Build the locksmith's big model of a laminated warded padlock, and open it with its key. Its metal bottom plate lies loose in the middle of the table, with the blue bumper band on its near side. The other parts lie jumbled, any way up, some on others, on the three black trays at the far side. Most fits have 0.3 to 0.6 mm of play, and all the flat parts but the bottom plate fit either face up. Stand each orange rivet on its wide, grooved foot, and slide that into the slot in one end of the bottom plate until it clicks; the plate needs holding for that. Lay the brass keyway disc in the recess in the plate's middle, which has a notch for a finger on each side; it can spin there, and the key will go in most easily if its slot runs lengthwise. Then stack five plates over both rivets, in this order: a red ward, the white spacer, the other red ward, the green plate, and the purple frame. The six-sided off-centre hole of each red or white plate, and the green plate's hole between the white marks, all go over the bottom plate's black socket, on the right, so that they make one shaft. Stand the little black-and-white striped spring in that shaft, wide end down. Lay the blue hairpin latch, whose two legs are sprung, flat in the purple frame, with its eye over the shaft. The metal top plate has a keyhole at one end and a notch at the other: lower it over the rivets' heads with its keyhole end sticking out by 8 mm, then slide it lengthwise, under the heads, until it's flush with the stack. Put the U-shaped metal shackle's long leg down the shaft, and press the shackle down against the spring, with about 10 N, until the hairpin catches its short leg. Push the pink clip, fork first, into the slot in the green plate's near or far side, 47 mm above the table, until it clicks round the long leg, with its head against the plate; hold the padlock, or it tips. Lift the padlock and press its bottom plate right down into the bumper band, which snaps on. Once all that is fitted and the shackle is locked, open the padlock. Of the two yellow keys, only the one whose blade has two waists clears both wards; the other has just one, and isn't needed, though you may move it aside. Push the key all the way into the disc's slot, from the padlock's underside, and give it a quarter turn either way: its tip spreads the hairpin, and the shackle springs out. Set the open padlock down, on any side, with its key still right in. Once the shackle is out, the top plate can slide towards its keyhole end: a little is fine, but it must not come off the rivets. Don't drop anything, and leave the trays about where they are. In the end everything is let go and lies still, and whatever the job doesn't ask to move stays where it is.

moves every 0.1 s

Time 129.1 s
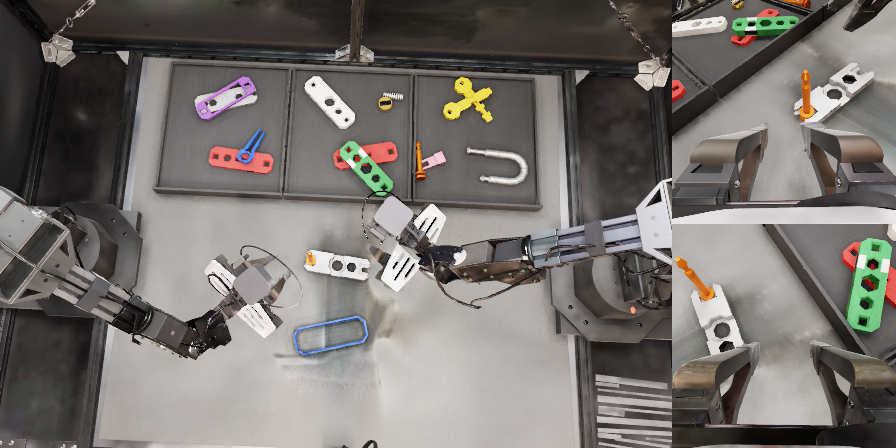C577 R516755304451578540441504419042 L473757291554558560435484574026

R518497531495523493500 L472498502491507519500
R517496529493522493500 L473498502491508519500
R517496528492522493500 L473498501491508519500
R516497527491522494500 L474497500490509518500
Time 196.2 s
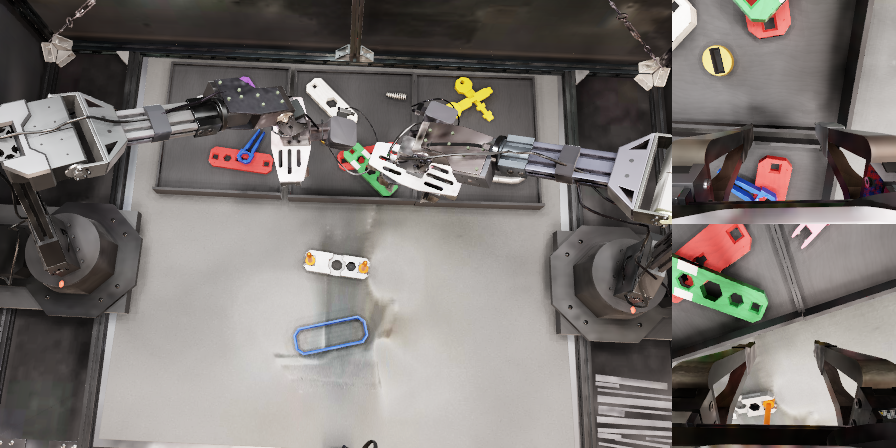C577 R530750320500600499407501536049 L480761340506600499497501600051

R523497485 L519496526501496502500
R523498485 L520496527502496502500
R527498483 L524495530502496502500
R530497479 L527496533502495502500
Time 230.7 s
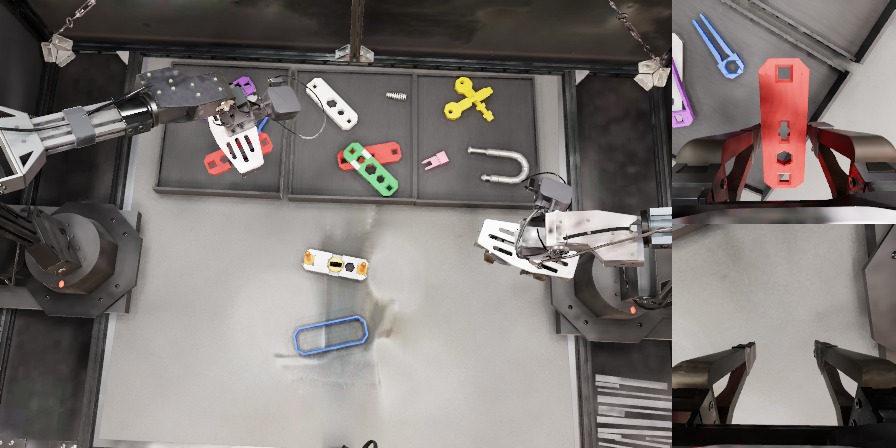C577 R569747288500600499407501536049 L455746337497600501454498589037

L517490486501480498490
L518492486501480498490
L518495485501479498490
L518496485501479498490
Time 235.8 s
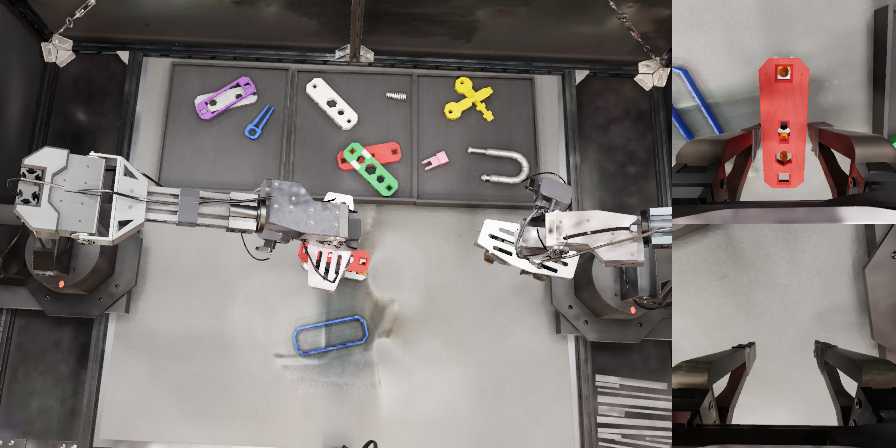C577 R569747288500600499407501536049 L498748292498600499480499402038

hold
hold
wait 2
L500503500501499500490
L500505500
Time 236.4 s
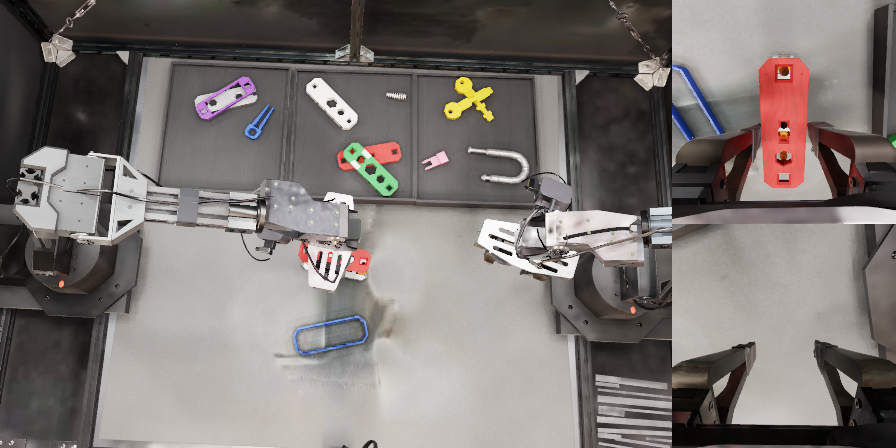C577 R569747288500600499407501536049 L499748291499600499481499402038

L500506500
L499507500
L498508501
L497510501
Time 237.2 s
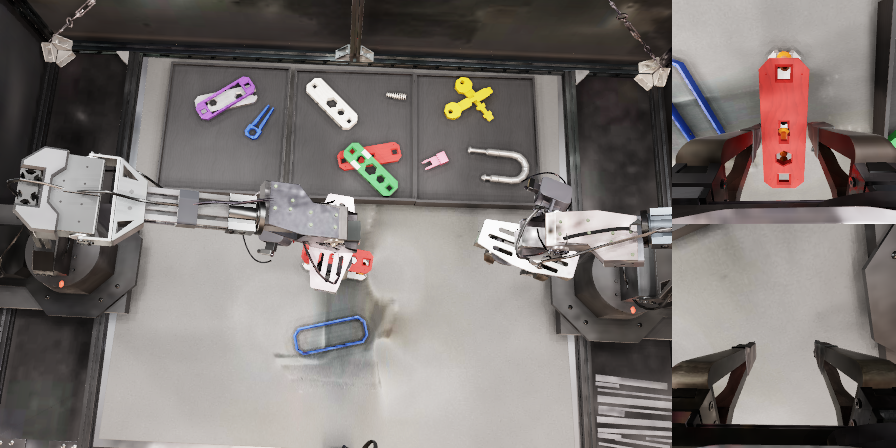C577 R569747288500600499407501536049 L500749291501600499481500402038

L495516501500500503490
L496517501
L496518501501499503490
L496518501
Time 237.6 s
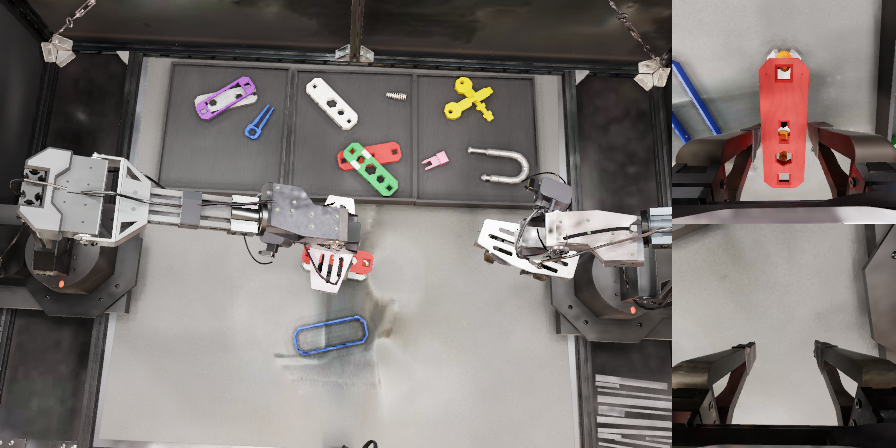C577 R569747288500600499407501536049 L500751291501600500482500402038

L495517501500500503490
L496517501
L496518500
L496518500
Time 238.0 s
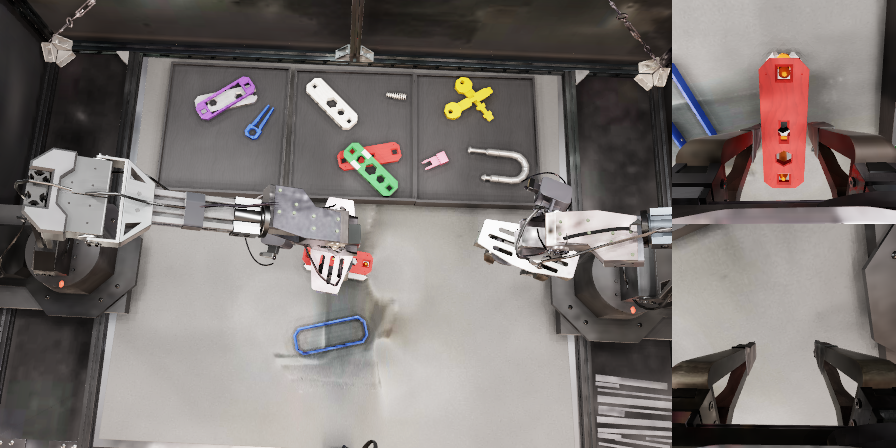C577 R569747288500600499407501536049 L500754291501600500482500402038

L495518501
L496518500
L495517501
L495517501
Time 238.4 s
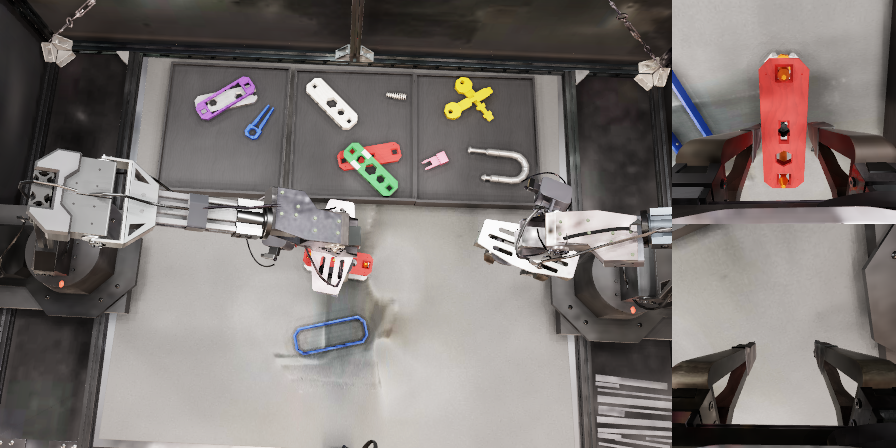C577 R569747288500600499407501536049 L500756291501600500482500402038

L495518501
L494517501500500503490
L495517501
L495517501
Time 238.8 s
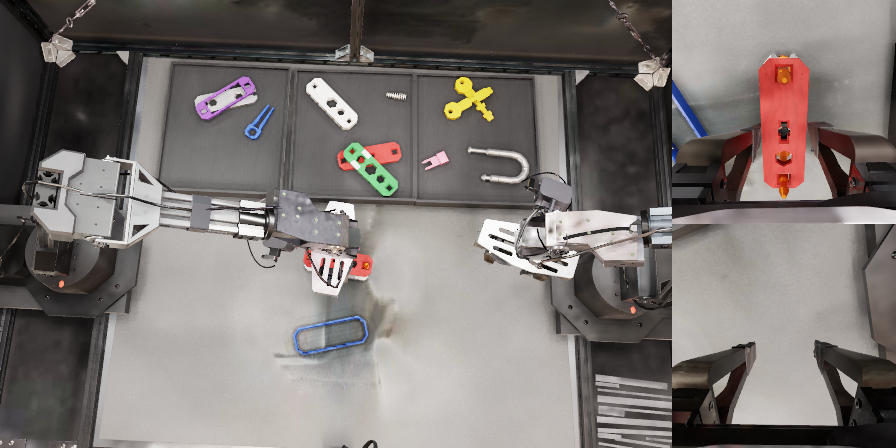C577 R569747288500600499407501536049 L500759291501600500482500402038

L495517501
L495517501
L495518501
L495516501
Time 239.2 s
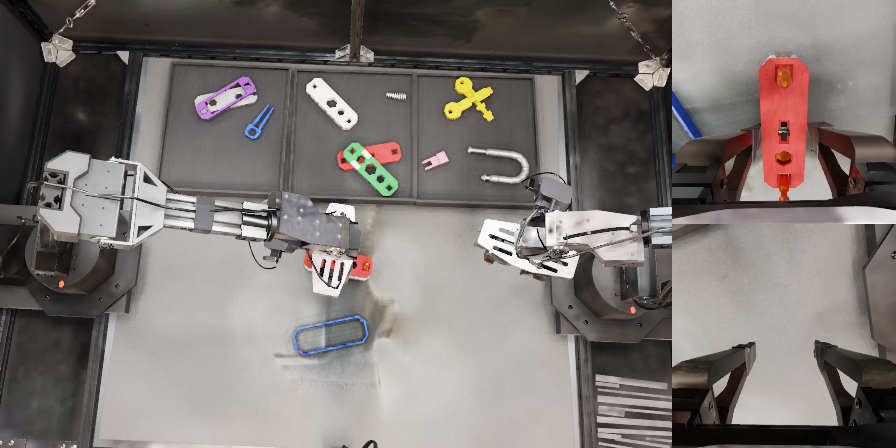C577 R569747288500600499407501536049 L500761291501600500482500402038

L495516501
L494517501
L494517501
L494515501
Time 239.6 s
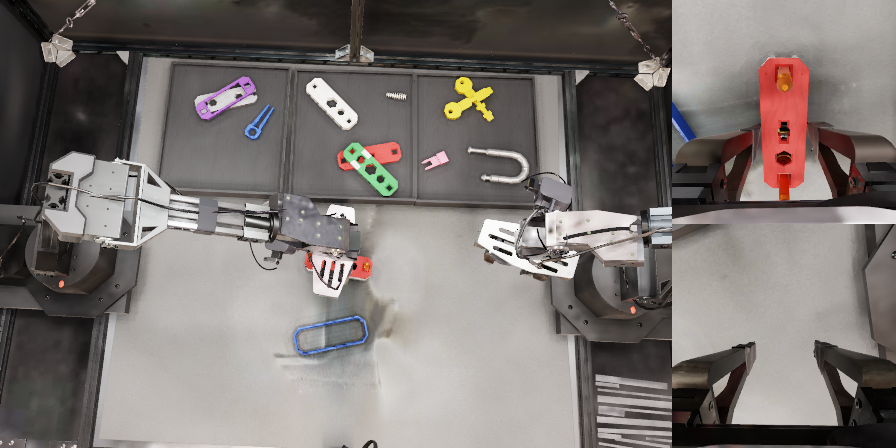C577 R569747288500600499407501536049 L500763291501600500482500402038

L494513501
L494512502
L494510501
L494510501
L494510501500500503490
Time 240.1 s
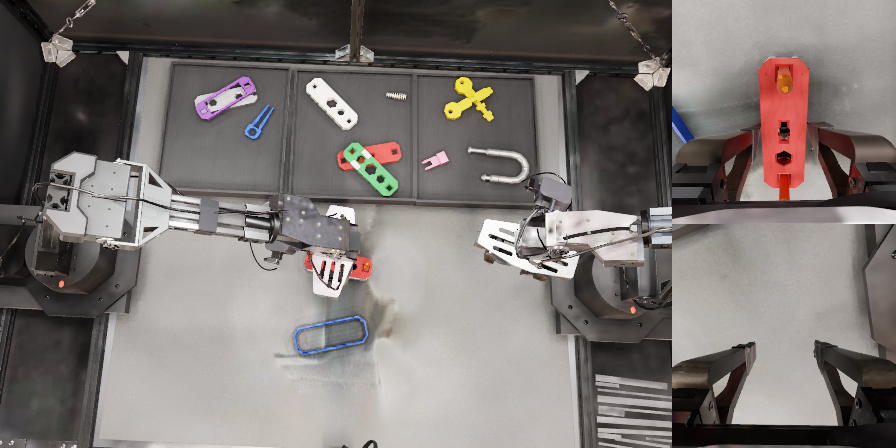C577 R569747288500600499407501536049 L500764291501600500482500402038

L495509501
L495508502
L496505501
L498502500
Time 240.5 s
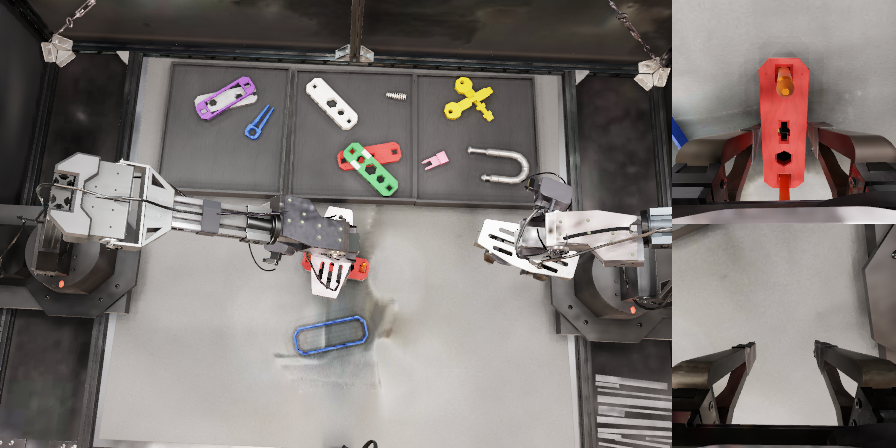C577 R569747288500600499407501536049 L499766291499600500482500402038

L499502501
hold
hold
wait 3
L500500501500500500514
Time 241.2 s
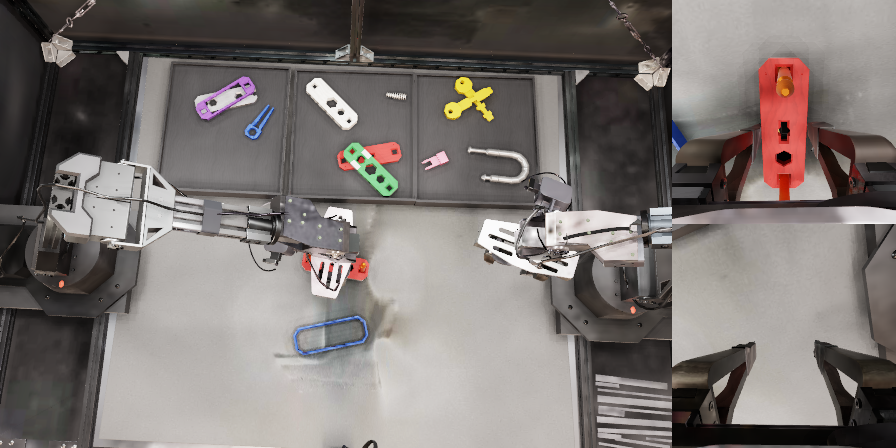C577 R569747288500600499407501536049 L499767291499600500482500402038

L499500500500500500513
L499500501500500500511
hold
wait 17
L500478503500501500500
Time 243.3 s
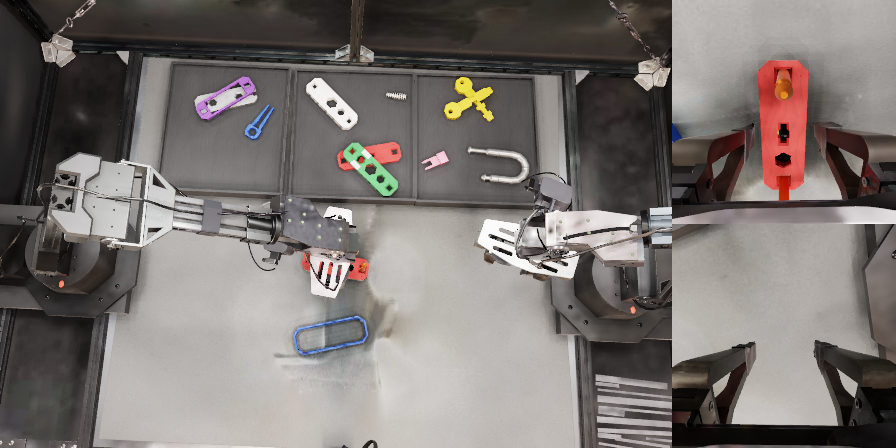C577 R569747288500600499407501536049 L498766291498600500481499402049

L500456508500503500500
L501460522500505499500
L502475534500507499500
L501488542500508499500
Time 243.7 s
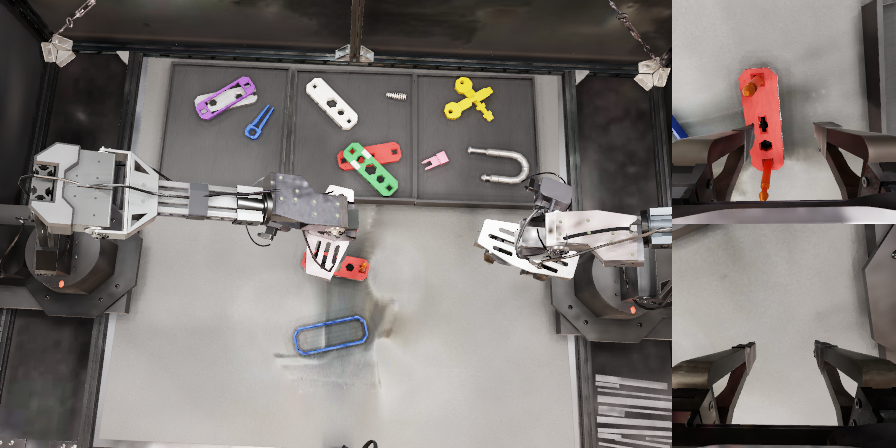C577 R569747288500600499407501536049 L498756299497600500473499404049

L502493529500505499500
L502495529500505499500
L503495532500507498500
L501496539500509499500
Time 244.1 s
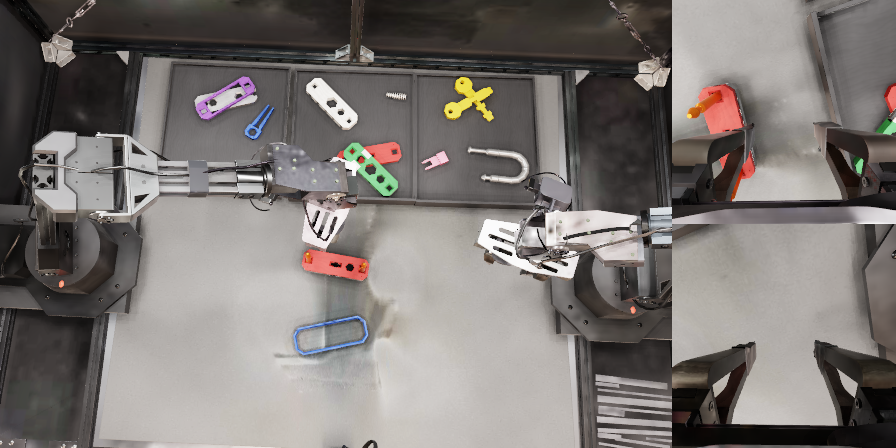C577 R569747288500600499407501536049 L497755310498600500465499407049

L501497531500505499500
L500500529500505500500
L501502532500507500500
L501503539500509500500
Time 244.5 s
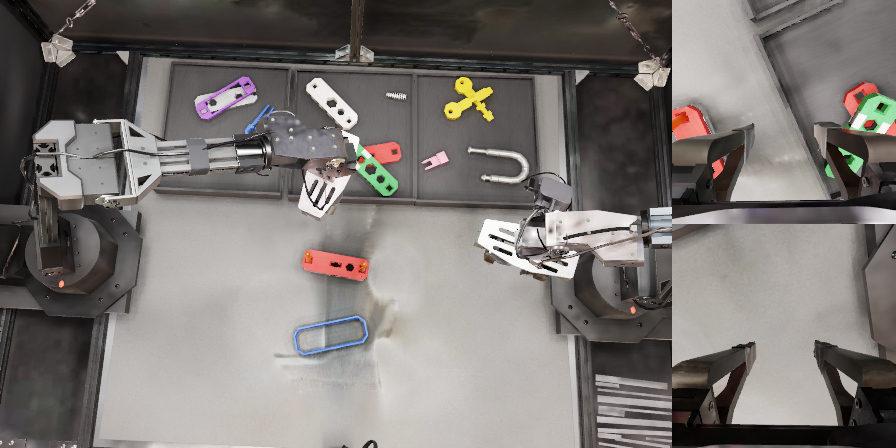C577 R569747288500600499407501536049 L497754322498600500456499410049

L501503531500505500500
L500503530500505501500
L502502532500508500500
L501502539500509500500
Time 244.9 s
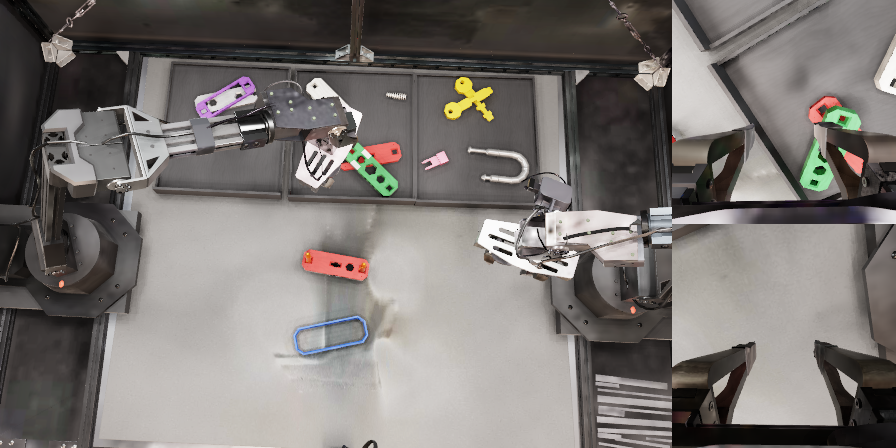C577 R569747288500600499407501536049 L497754333498600499448499415049

L500502532500505500500
L500502532500505500500
L501502534500508500500
L501501540500509500500
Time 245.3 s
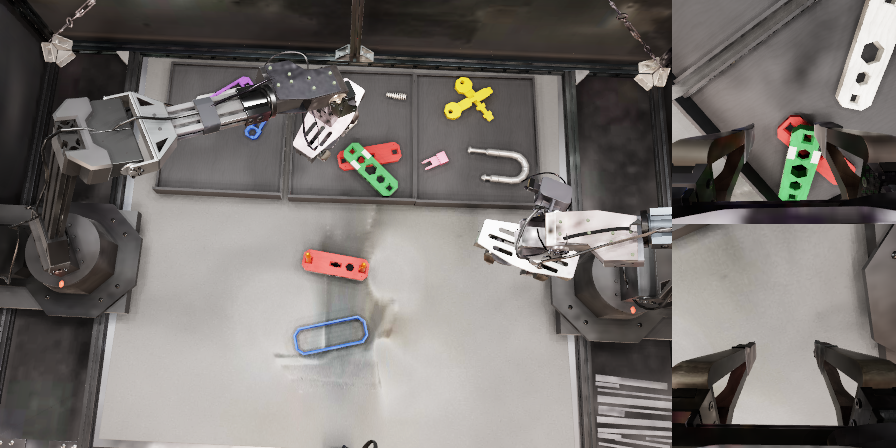C577 R569747288500600499407501536049 L496754345498600499440498420049

L500502531501505500500
L500502531500505500500
L501501534501508500500
L501501536501508500500
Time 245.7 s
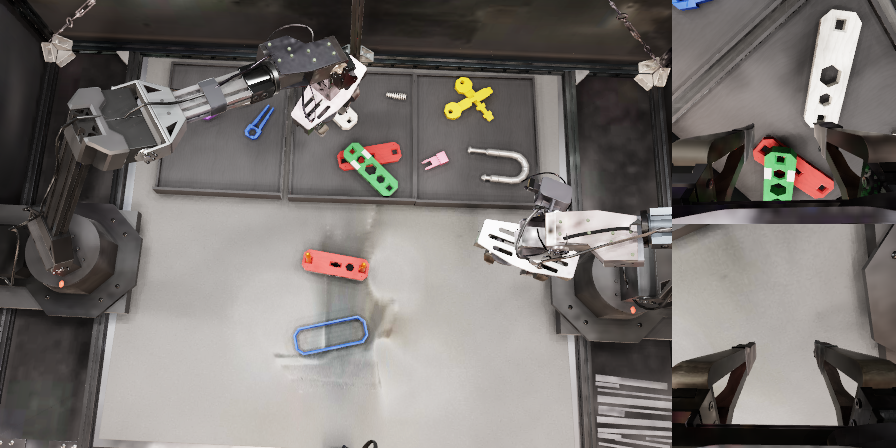C577 R569747288500600499407501536049 L496755356498600499433498425049

L500501532501505500500
L501506524500504500500
L502511518500504500500
L502512514501503500500
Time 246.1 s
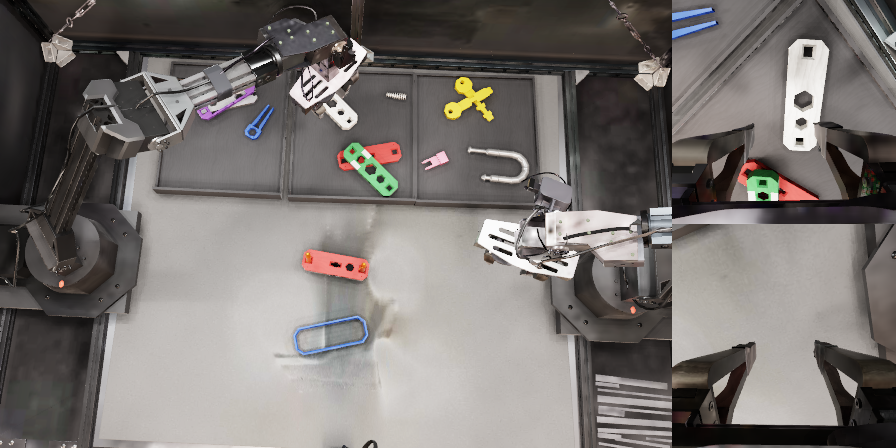C577 R569747288500600499407501536049 L495757364497600499430497429049

L502510512501503500500
L503508511
L503507510501502499500
L502506509
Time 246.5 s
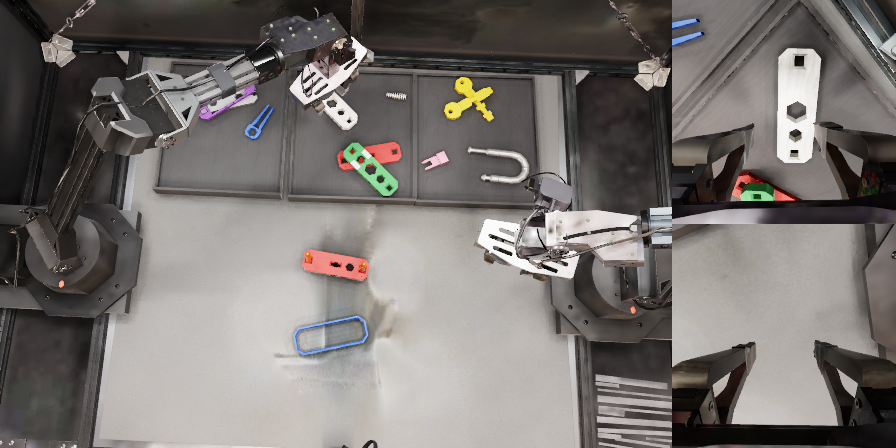C577 R569747288500600499407501536049 L495760367497600499428497431049

L503506510501502499500
L502506509
L503504507
L503502505
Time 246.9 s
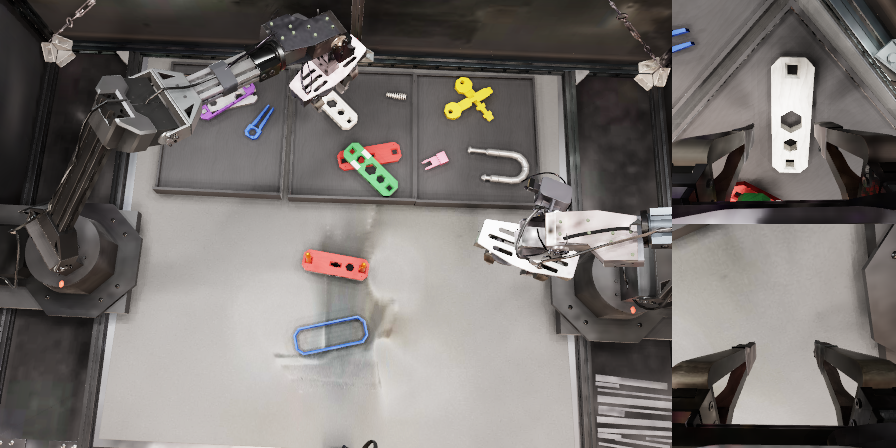C577 R569747288500600499407501536049 L495761369497600499427497432049

L503501504
L503500502
L503500503
L503500503
L503499502
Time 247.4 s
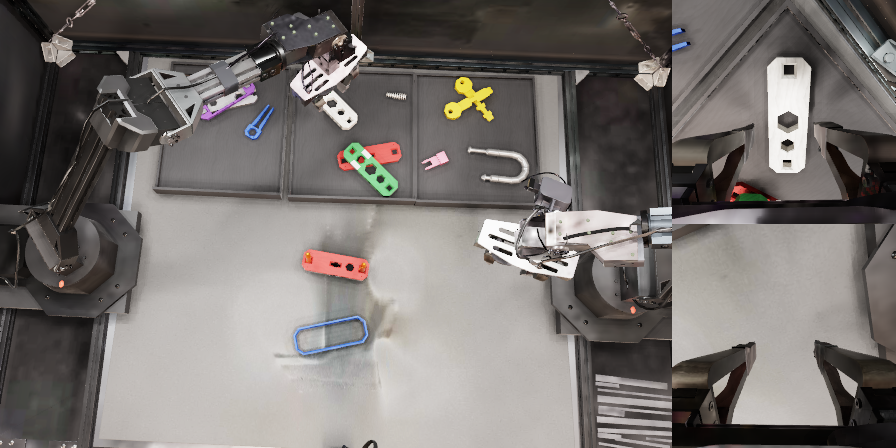C577 R569747288500600499407501536049 L496761369497600499427497432049

hold
hold
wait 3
L500505500
L501510500
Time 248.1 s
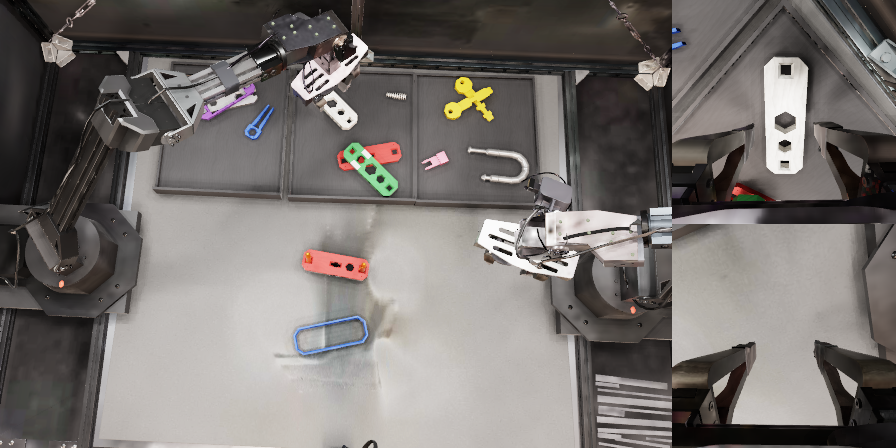C577 R569747288500600499407501536049 L496762370498600500427498432049

L500512499
L498512498
L498512498
L497512497
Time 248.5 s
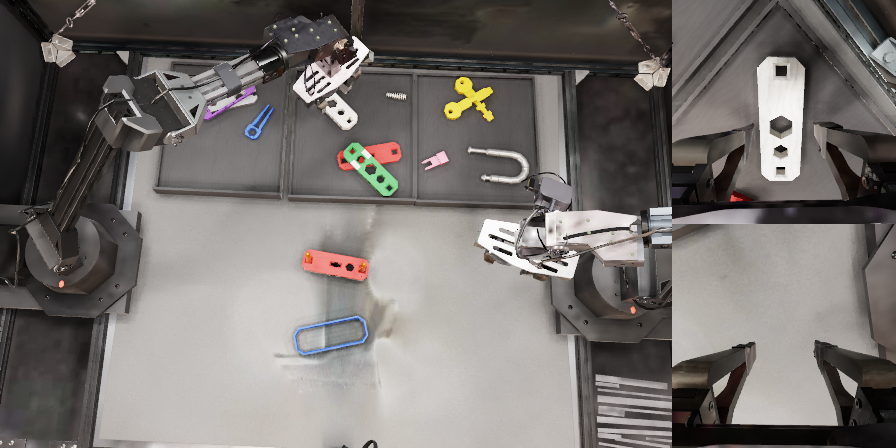C577 R569747288500600499407501536049 L497765370499600500427499432049

L497509497
L497509497
L497509497
L497509497
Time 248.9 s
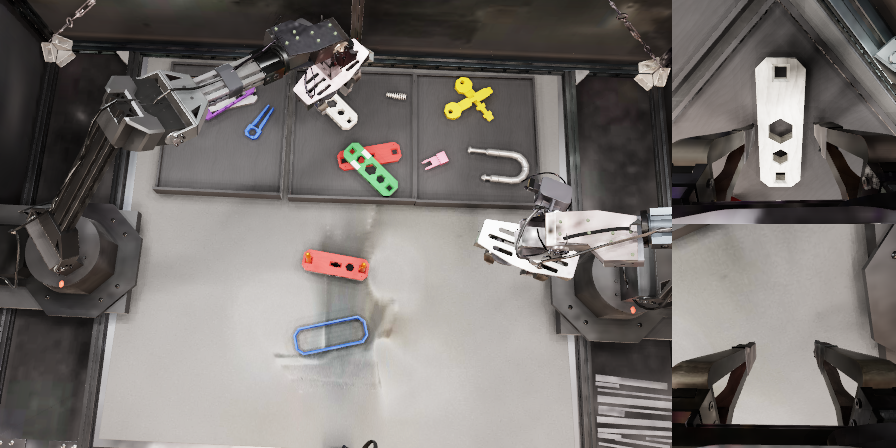C577 R569747288500600499407501536049 L497767370499600500427499432049

L496507497
L497505497
L497505497
L497504497
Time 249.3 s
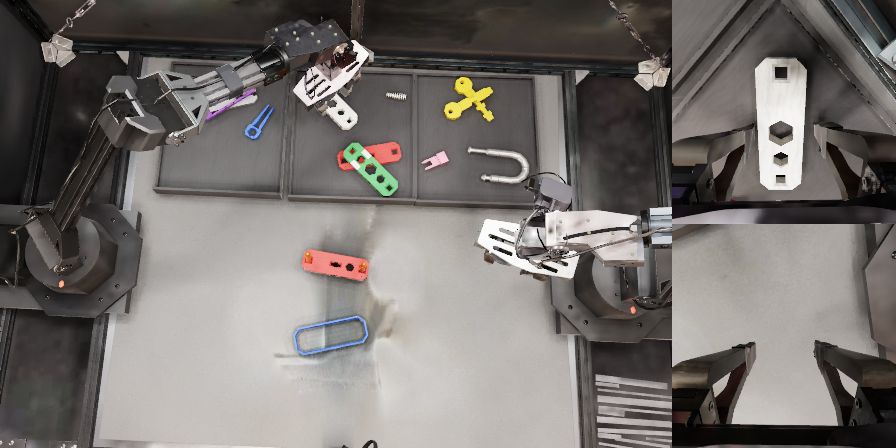C577 R569747288500600499407501536049 L497768370499600500427499432049

L497504498
L497503498
L497503498
L498502498
hold
L499502499
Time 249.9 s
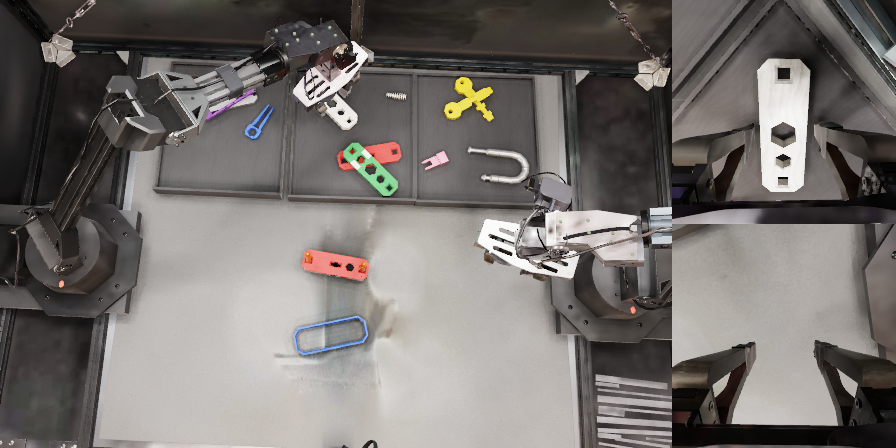C577 R569747288500600499407501536049 L497768370498600500427498432049

L499501499500501501460
L499500499500501501460
L499499498500501501464
L499499498500500500464
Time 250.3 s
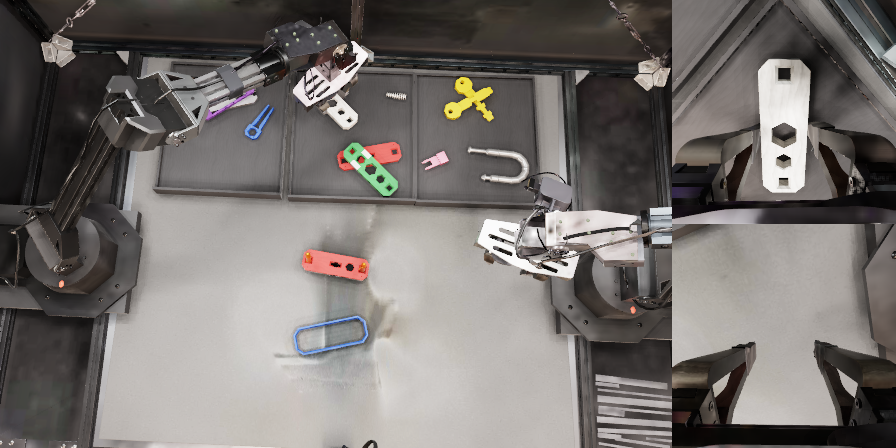C577 R569747288500600499407501536049 L496768370498600500427499432038

L499499499500500500464
hold
hold
L499476499
L500451499
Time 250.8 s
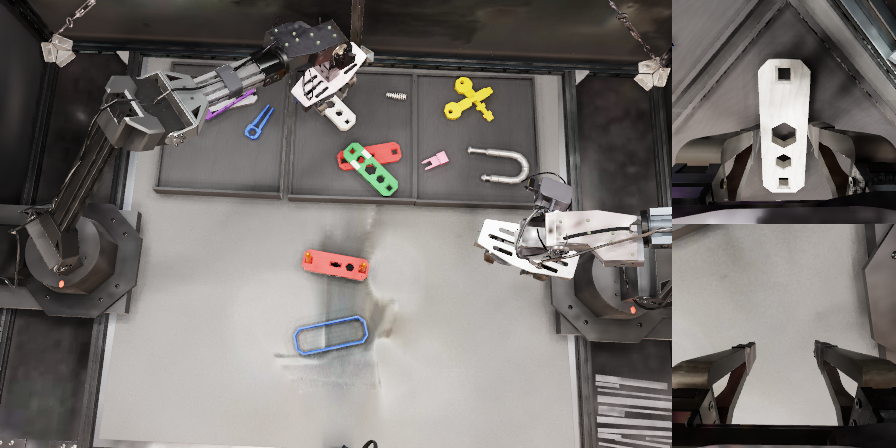C577 R569747288500600499407501536049 L495767369495600498427496432038

L502431498501496499490
L507418496502492497490
L508436484503490497490
L509455470503491497490
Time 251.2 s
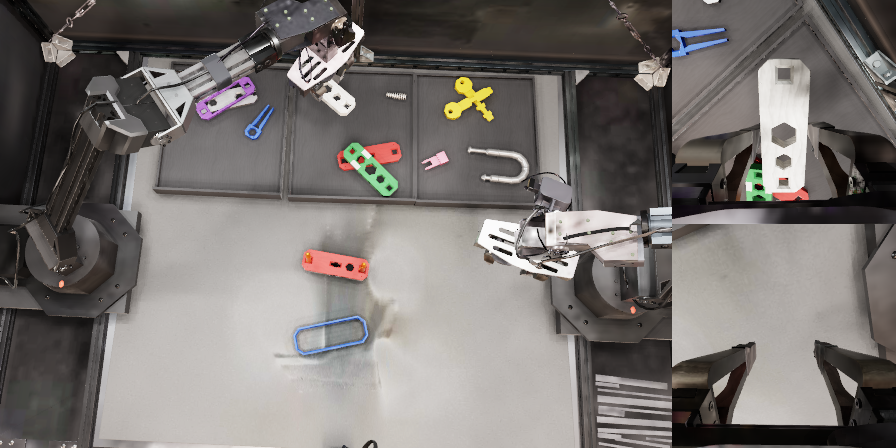C577 R569747288500600499407501536049 L494747366495600498434495425038

L511468461502493497490
L509479471501496497490
L506486471501496498490
L506490467502493498490
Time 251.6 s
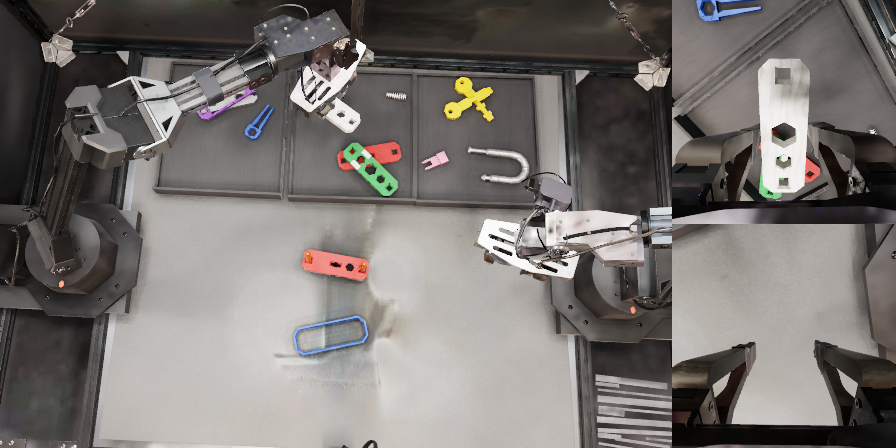C577 R569747288500600499407501536049 L495743356495600498440496420038

L506491460502492498490
L508491466501496497490
L508492465501496497490
L506493464501493498490
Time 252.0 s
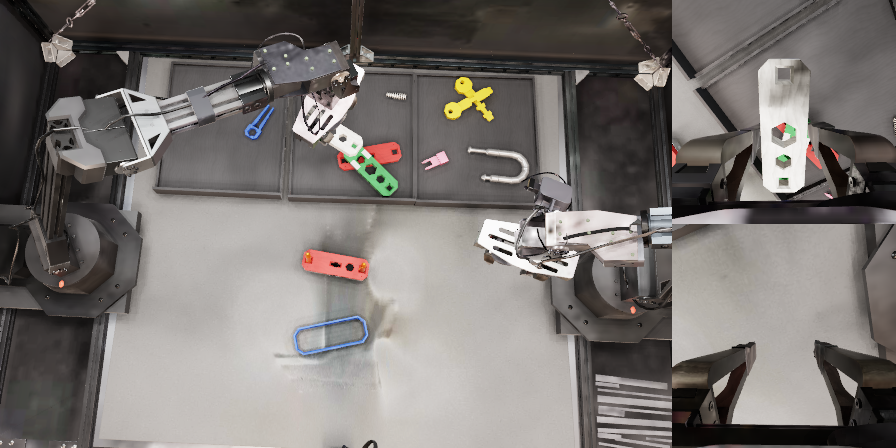C577 R569747288500600499407501536049 L496742344496600499447497415038

L506493459501492498490
L506493466501495498490
L506494466500495498490
L505495465501493498490
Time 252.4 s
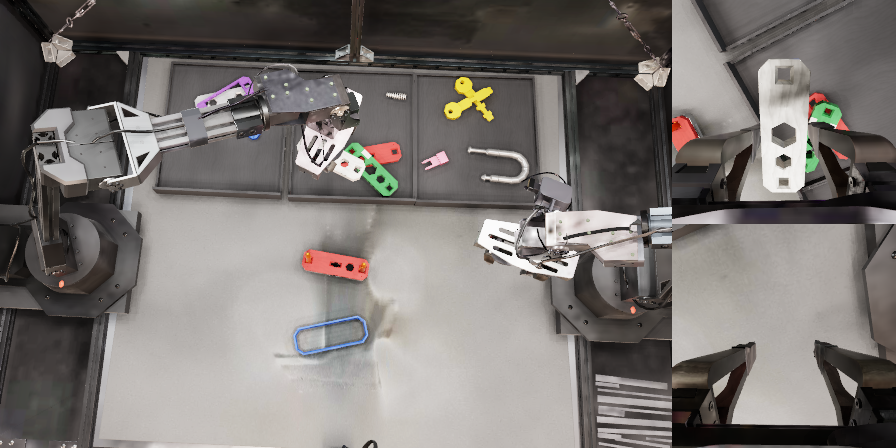C577 R569747288500600499407501536049 L497742332496600499455497411038

L506495459500492498490
L506494466500496498490
L505494465500495499490
L505495463500493499490
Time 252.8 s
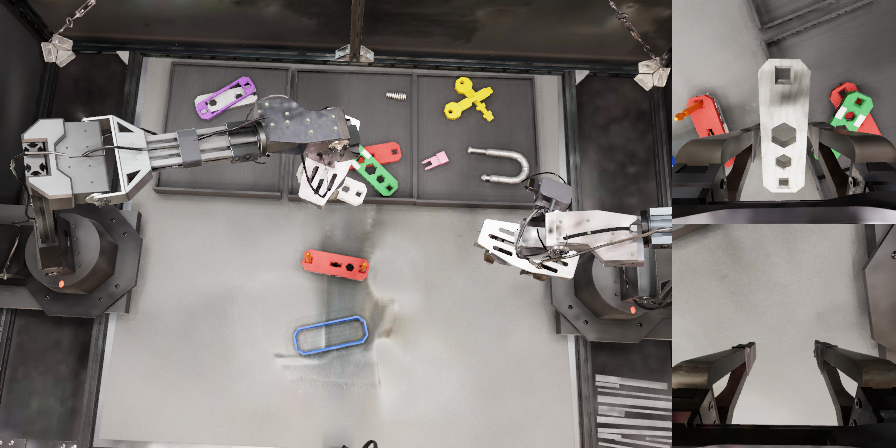C577 R569747288500600499407501536049 L497742320496600499463498407038

L506495457500492498490
L505495466500495498490
L505496466500495498490
L504496463500493499490
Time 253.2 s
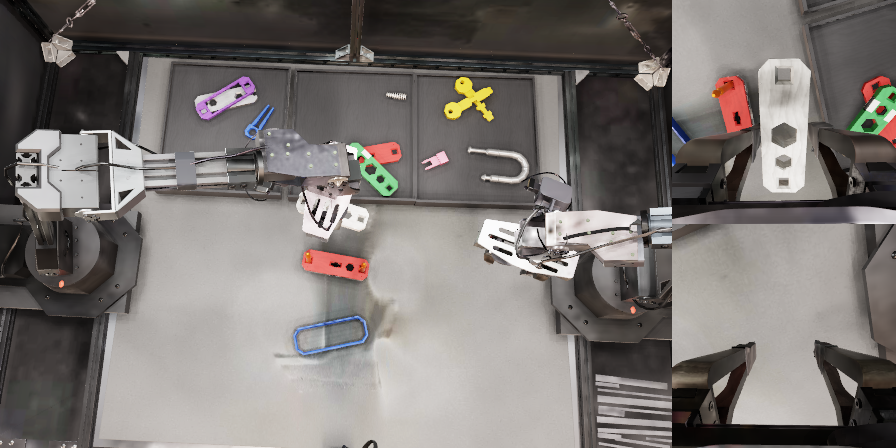C577 R569747288500600499407501536049 L498742308497600499471498404038

L505497461500493499490
L505496465500496498490
L504502474500497498490
L503507482500497499490
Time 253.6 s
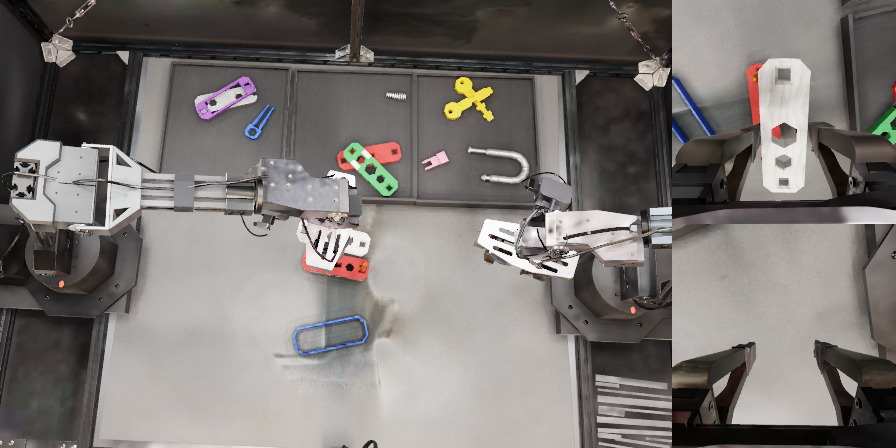C577 R569747288500600499407501536049 L498742298497600499477499403038

L503509485500497499490
L502510487
L502510488499498500490
L502510489
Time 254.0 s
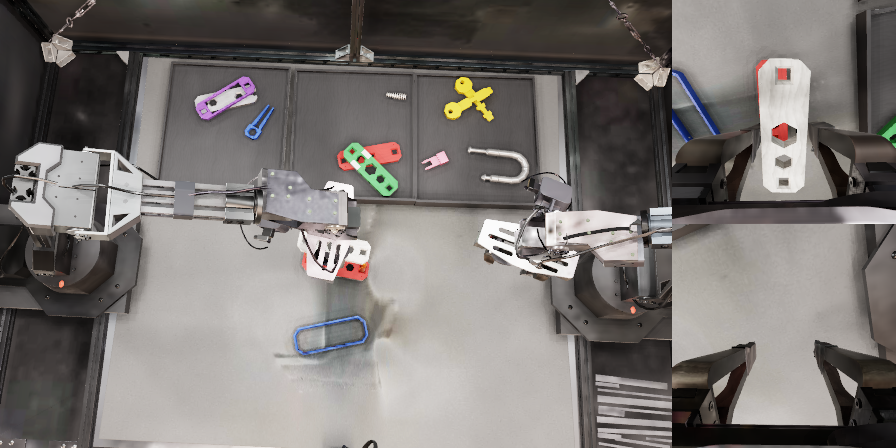C577 R569747289500600499407501536049 L498745295498600500479499402038

L502510490499498500490
L502510489
L502510489
L502508490499499501490
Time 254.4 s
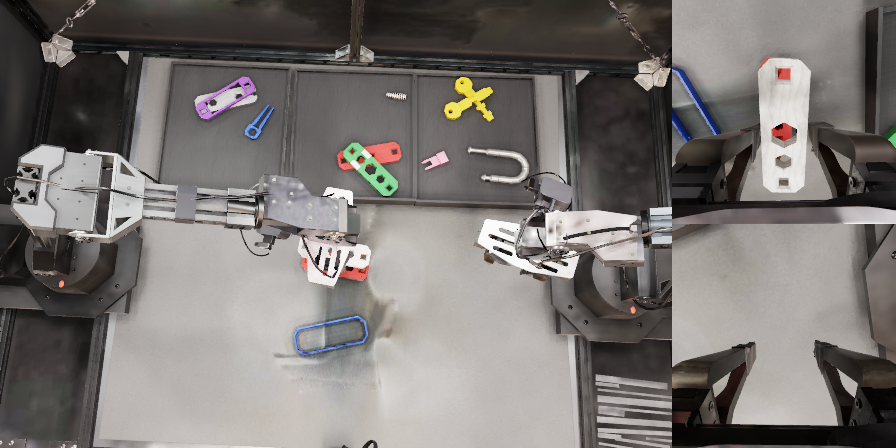C577 R569747289500600499407501536049 L498747293499600500481499402038

L501507492
L501504494
L502503495
L501503495
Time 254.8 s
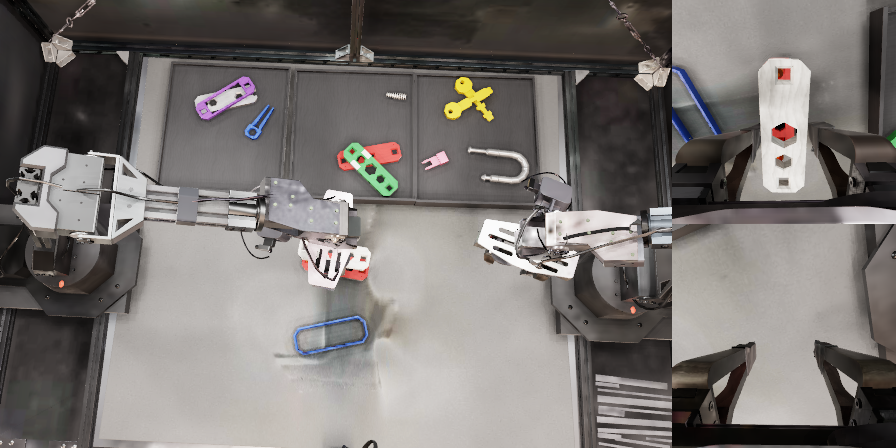C577 R569747289500600499407501536049 L498747292498600500481499402038

L501503495
L502501496
L501502497
L502499499
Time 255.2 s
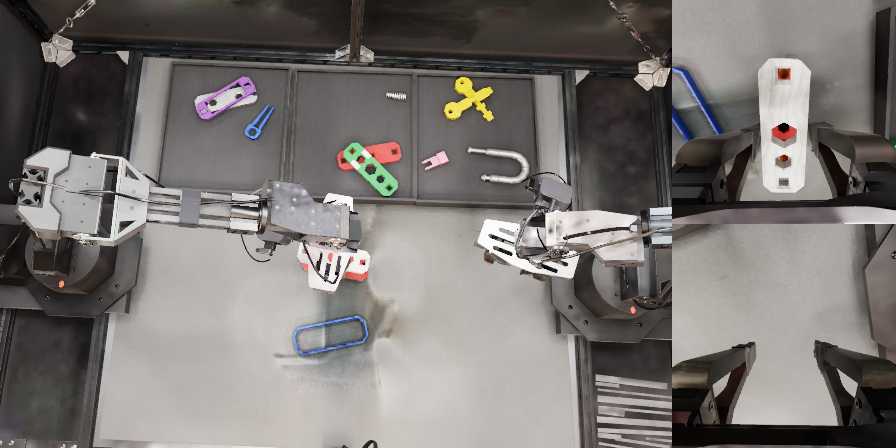C577 R569747288500600499407501536049 L498748291497600499481499402038

L502498500
L502498500
hold
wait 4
L500503501501500499490
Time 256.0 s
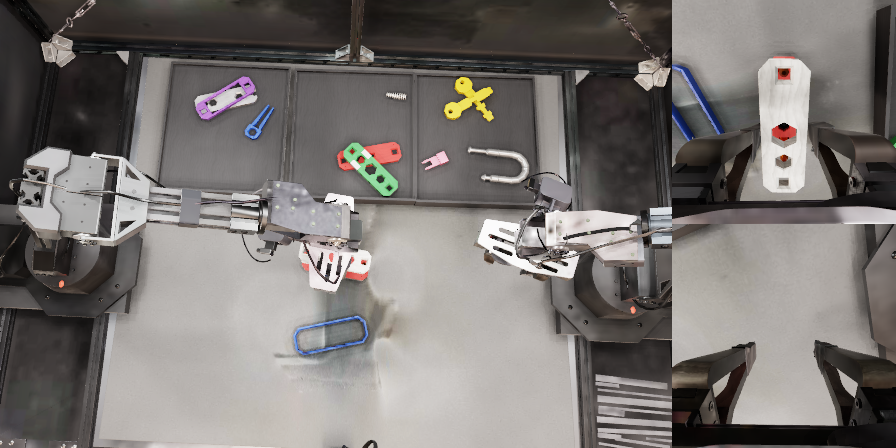C577 R569747288500600499407501536049 L499748291498600499481499402038

L499506501502500499490
L498507500
L497506499
L496507500
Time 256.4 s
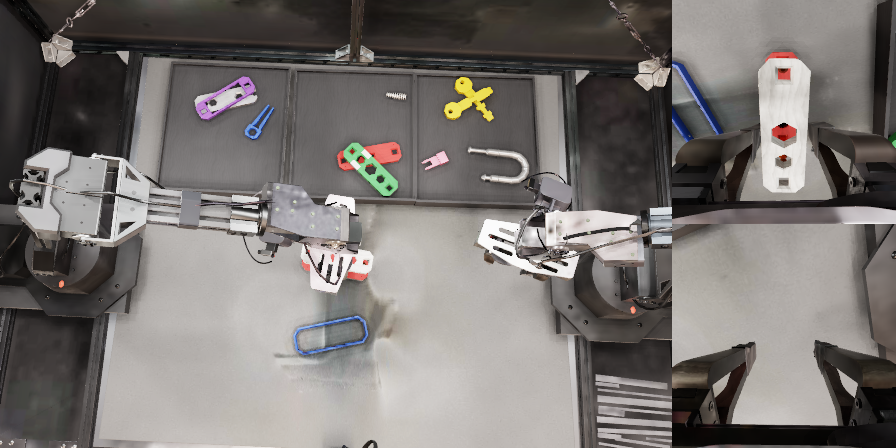C577 R569747288500600499407501536049 L500749291500600500482500402038

L496508500
L495509500
L496509500
L496509500
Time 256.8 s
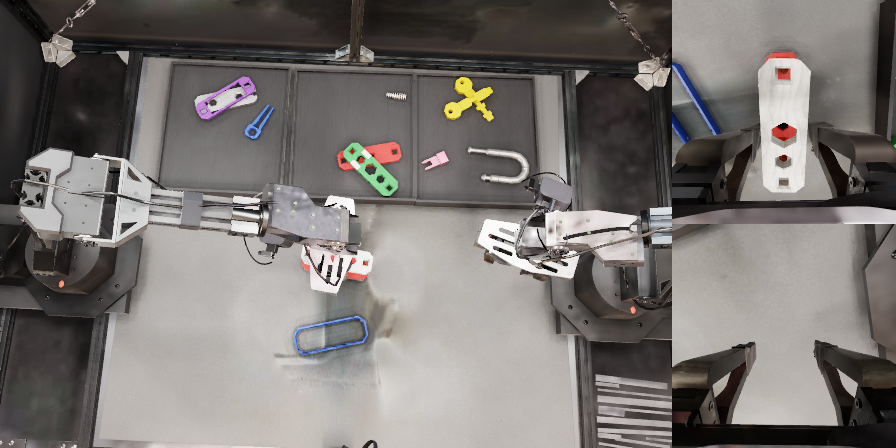C577 R569747288500600499407501536049 L500751291500600500482500402038

L496510501
L496511501
L496511500
L496512501
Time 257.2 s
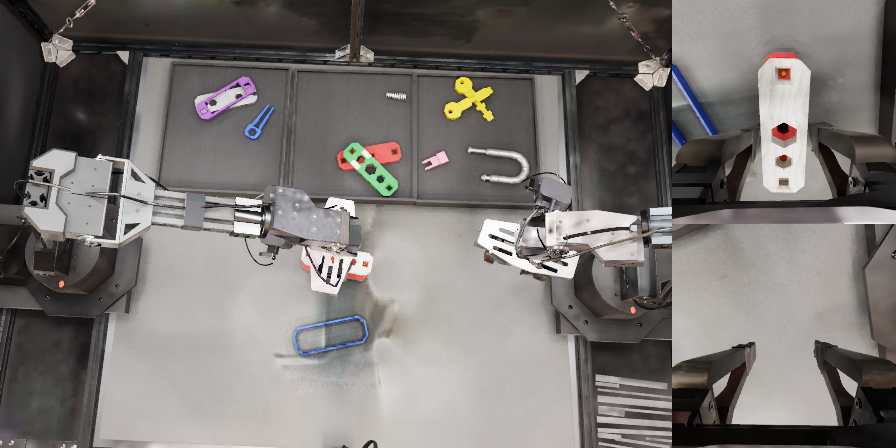C577 R569747288500600499407501536049 L500753291500600500481500402038

L497511500
L497510500
L496510500
L496511501
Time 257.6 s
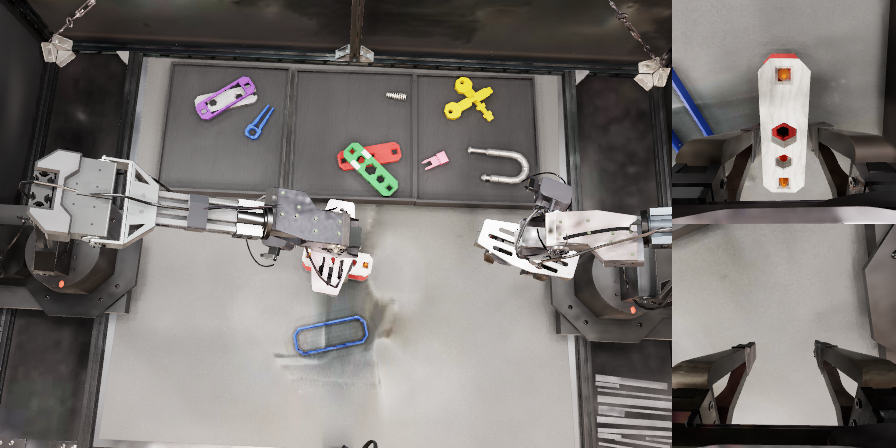C577 R569747288500600499407501536049 L500755291500600500481500402038

L496510500
L496510500
L496511501
L496510501
